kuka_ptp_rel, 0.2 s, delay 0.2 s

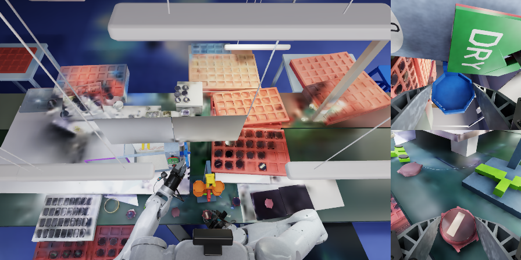R joints -46 -39 -36 -116 48 -11 -43, 211 -22 16, 55 58 -60, 72 -69 0, 45. L joints 109 -58 -74 -111 -119 9 -12, 431 95 234, 85 -51 9, -1 15 99, 57. Camera 30 56 1284, 49 0 -87, 1 -100 1

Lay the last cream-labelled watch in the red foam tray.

R: GRIP(0.0)
L: PTP_REL {A1 -0.51, A2 -0.54, A3 0.62, A4 0.08, A5 0.45, A6 -0.41, A7 0.35}
L: GRIP(16.1)
